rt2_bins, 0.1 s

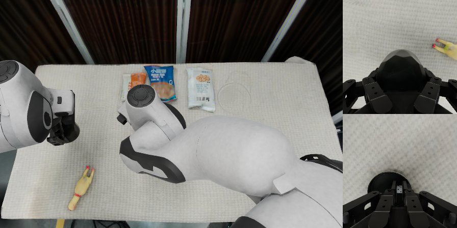R 486 137 34, 1 2 -100, 86 -52 -1, 10. L 449 395 138, -1 0 -100, -97 -26 1, 68. Camera 216 33 883, 40 3 -92, 11 -99 1

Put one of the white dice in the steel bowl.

0 130 128 128 128 128 128 255 128 128 128 128 128 128 96
